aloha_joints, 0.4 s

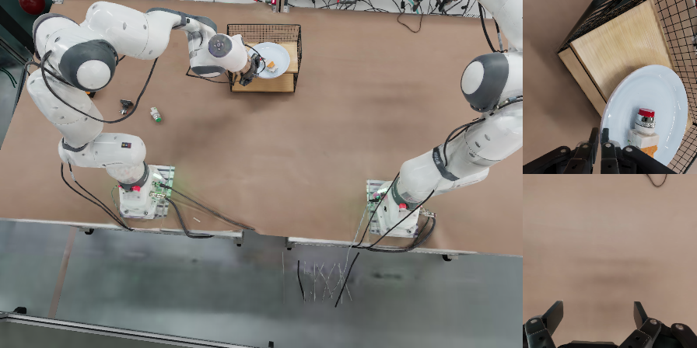R joints 13 3 -11 -94 0 96 -1, 574 -510 410, -5 -4 -100, 6 -100 4, 83. L joints 2 11 -45 -133 46 165 -144, 433 83 192, 39 -25 -89, 79 -41 46, 4. Camera -315 13 1209, 30 2 -95, 6 -100 0
[0.037, 0.197, -0.788, -2.324, 0.805, 2.885, -2.517, 0.05, 0.220, 0.060, -0.196, -1.636, -0.003, 1.668, -0.018, 1.00]

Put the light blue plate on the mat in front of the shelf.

[0.196, -0.028, -1.008, -2.524, 0.141, 3.030, -1.812, 0.00, 0.220, 0.060, -0.196, -1.636, -0.003, 1.668, -0.018, 1.00]
